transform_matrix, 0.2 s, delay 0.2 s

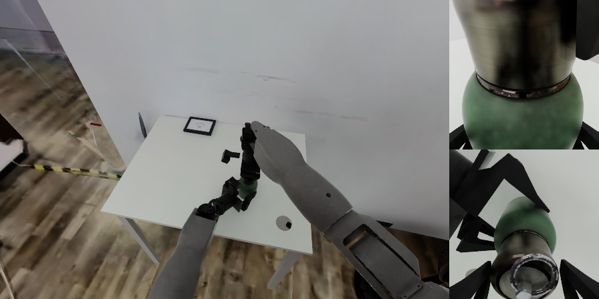R 642 -49 128, -1 0 -100, 98 -21 -1, 62. L 641 -46 40, 61 -77 -16, -78 -62 1, 76. Base. Camera 154 61 807, 67 -2 -74, -4 -100 0
right matrix: 0.210 0.978 -0.006 0.642 0.978 -0.210 -0.003 -0.049 -0.004 -0.005 -1.000 0.128; gripper: 0.062
left matrix: 0.106 -0.783 0.613 0.641 -0.115 -0.622 -0.775 -0.046 0.988 0.011 -0.156 0.040; gripper: 0.076
base: 0.000 0.000 0.000

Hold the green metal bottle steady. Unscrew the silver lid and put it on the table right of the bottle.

right matrix: 0.210 0.978 -0.008 0.642 0.978 -0.210 -0.003 -0.049 -0.004 -0.007 -1.000 0.128; gripper: 0.012
left matrix: 0.104 -0.783 0.613 0.641 -0.115 -0.622 -0.775 -0.046 0.988 0.010 -0.155 0.040; gripper: 0.035
